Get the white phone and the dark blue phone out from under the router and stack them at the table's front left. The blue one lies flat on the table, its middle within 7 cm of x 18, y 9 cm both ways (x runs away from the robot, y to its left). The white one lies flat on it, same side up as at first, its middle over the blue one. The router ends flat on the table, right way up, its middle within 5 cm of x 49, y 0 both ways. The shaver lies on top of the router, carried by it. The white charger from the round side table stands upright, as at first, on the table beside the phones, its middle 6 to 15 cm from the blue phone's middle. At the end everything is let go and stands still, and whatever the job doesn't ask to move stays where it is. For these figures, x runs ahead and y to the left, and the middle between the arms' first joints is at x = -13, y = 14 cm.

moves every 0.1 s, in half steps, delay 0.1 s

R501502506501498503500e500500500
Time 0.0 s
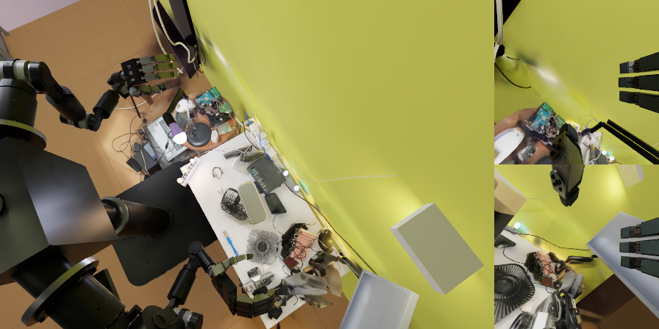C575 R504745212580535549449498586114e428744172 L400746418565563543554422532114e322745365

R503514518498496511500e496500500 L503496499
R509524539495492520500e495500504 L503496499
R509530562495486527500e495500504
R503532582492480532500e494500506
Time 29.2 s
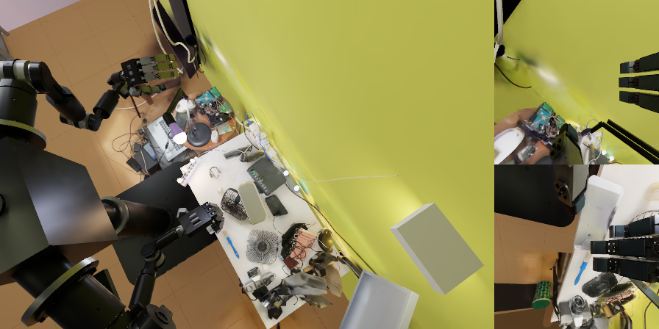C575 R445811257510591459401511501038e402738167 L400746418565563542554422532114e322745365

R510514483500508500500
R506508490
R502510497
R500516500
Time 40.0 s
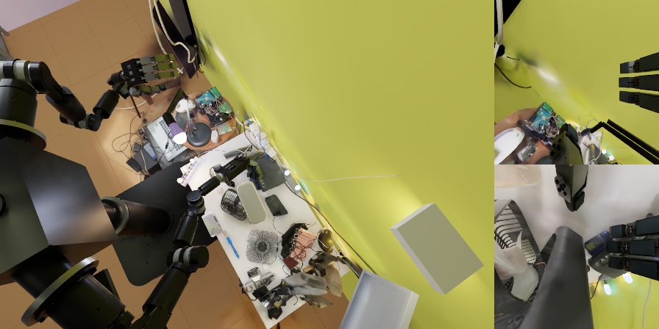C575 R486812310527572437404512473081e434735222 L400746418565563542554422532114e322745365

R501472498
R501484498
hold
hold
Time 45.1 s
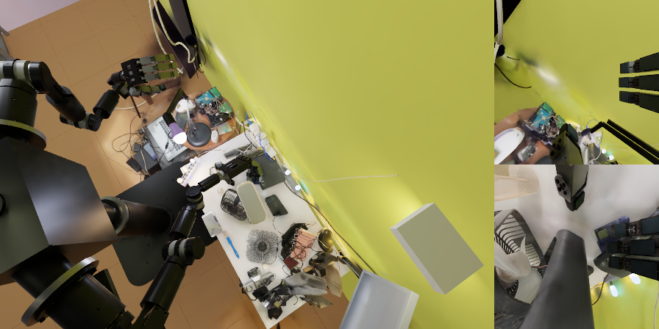C575 R485814311518573435402510483081e430730230 L400746418565563542554422532114e322745365

R470500496503506502500
R474502493
R475502494502504501500
R480502495
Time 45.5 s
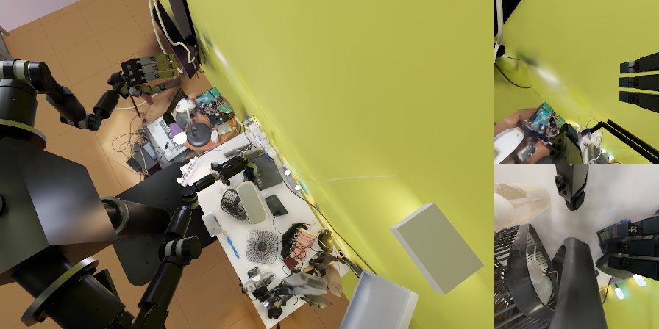C575 R479814310515575435401509487081e427730230 L400746418565563542554422532114e322745365

R482502496501504503500
R482502496501506503500
R480500497502506501500
R500500500500500500500
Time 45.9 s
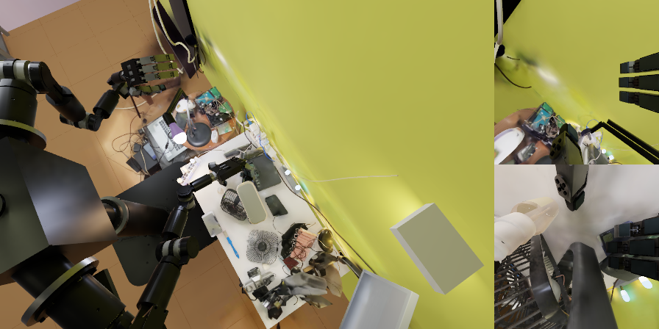C575 R476813309512576436401508491081e425729230 L400746418565563542554422532114e322745365

R500500500500500500500
R495504497
hold
hold
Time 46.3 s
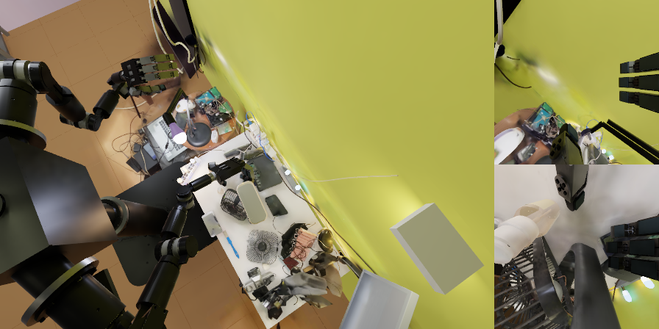C575 R475814309511576436401507491081e424729230 L400746418565563542554422532114e322745365

hold
hold
R500488500
R500476500
R501476498
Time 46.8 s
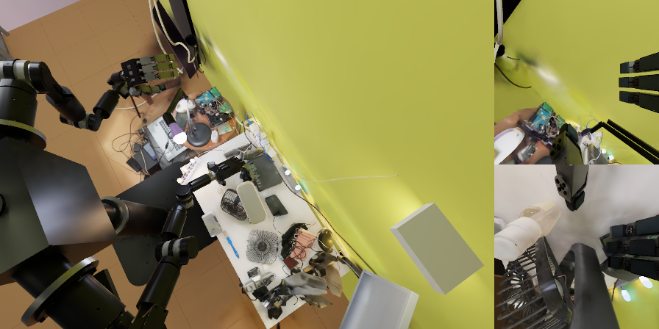C575 R475811309512576436401507490081e425730229 L400746418565563542554422532114e322745365

R512490503499498497500
R523502509500494493500
R524504510499490490500
R526502511499490490500
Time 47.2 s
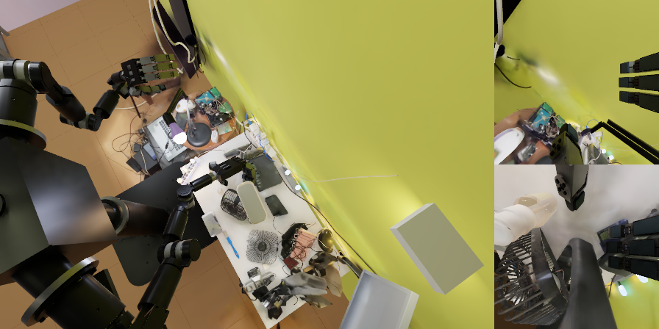C575 R478811310517575436401511487081e426731229 L400746418565563542554422532114e322745365

R516502508499494494500
R515502507
R519502507499498497500
R520500505
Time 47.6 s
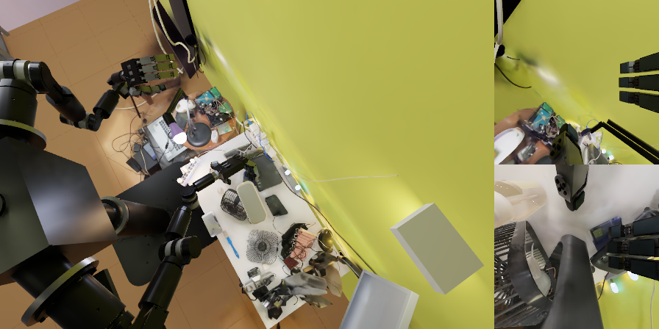C575 R483812311521574436402514484081e428730230 L400746418565563542554422532114e322745365

R521500501501500498500
R520500498
R520500498
R517500499500502500500e501492510
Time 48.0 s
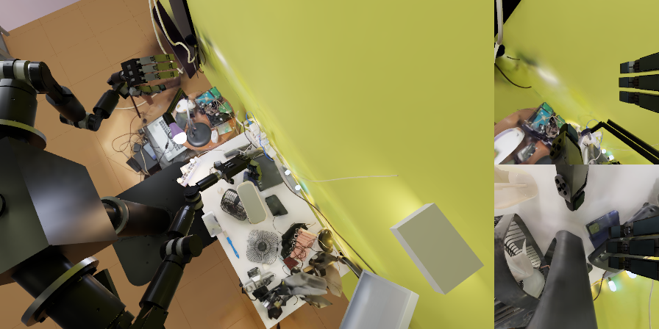C575 R486811312522574437402515484081e429729231 L400746418565563542554422532114e322745365

R514498499e500490512
R513498501
R513500498
R508500498
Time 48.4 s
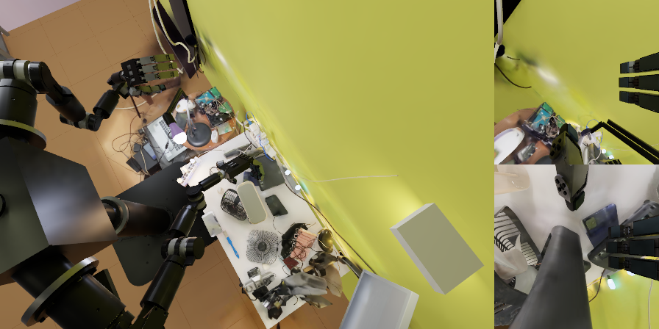C575 R489811312522574436402515485081e430728232 L400746418565563542554422532114e322745365

R506500499e499494509
R504500500e498492511
R496492500e499502497
R486482501
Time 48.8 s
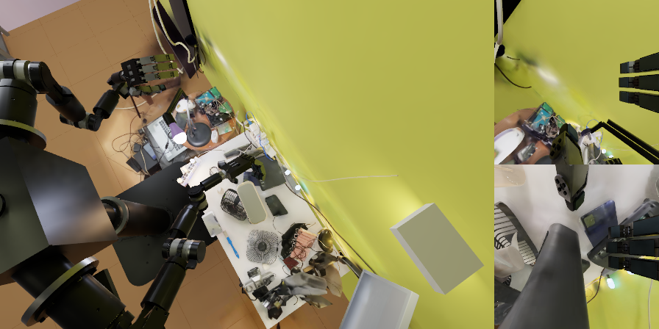C575 R490810312522574436402515485081e430728231 L400746418565563542554422532114e322745365

R482480498
R488488500
Re511502502
Re512500503
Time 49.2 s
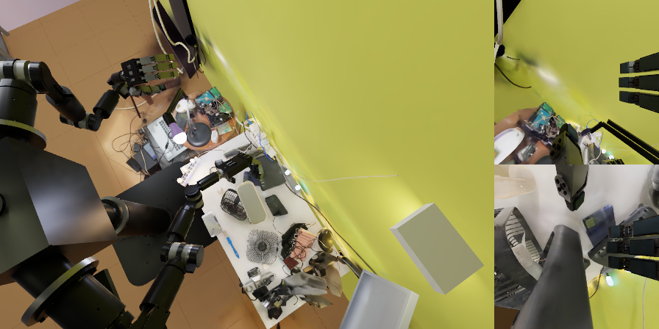C575 R487808312522574436402515484081e429730229 L400746418565563542554422532114e322745365

hold
hold
hold
hold
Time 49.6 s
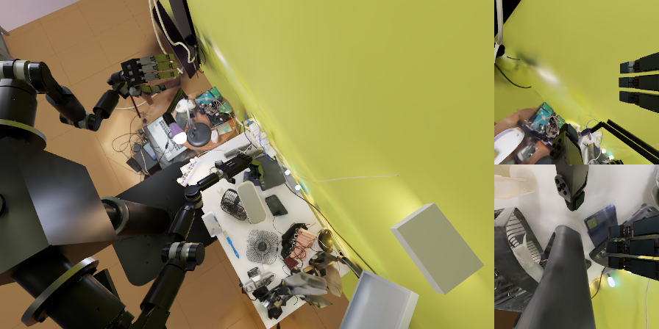C575 R487808312521574436402515485081e429730228 L400746418565563542554422532114e322745365

hold
hold
hold
R499506490500498504500
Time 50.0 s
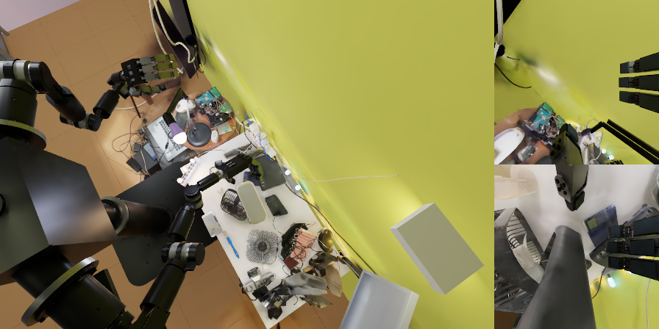C575 R487808311521574436402515485081e430731228 L400746418565563542554422532114e322745365

R499512478496496510500
R500514474497494512500
R497510482499496509500
R499516494
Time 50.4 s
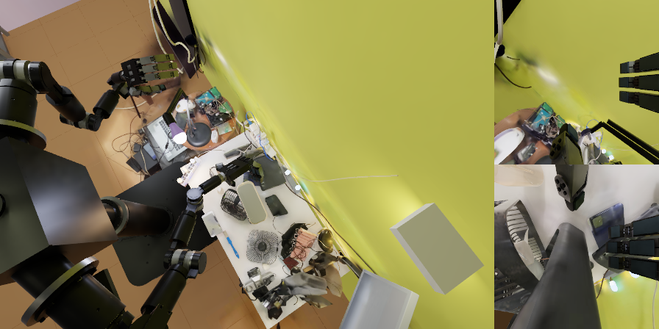C575 R487810307519574436402508481081e431734223 L400746418565563542554422532114e322745365

R499528497
R500518500
R499510502
R496510502
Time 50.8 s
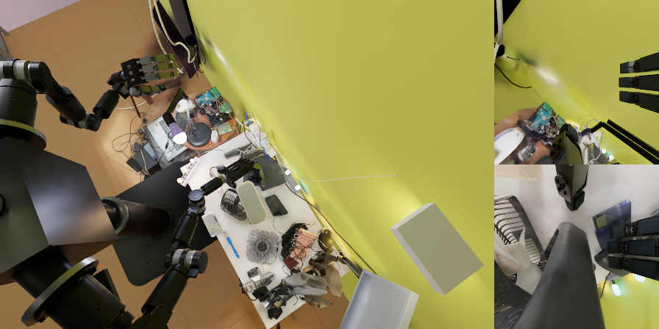C575 R488813307519574435402509481080e431734223 L400746418565563542554422532114e322745365

R484508507
R473504509503498502500
R468502511504496505500e491504492
R471502508
